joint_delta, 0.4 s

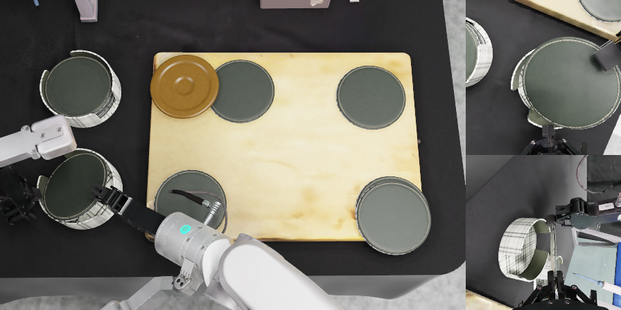R joints 3 48 -40 -120 -56 -11 22, 332 -3 93, 44 78 -44, 21 38 90, 4. L joints -95 44 122 -112 -86 46 8, 340 108 44, 11 -24 -96, -90 -43 0, 0. Camera 157 -201 873, 29 3 -96, 3 -100 -2

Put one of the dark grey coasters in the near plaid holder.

R508464474563465487468496 L506497503502501498504500
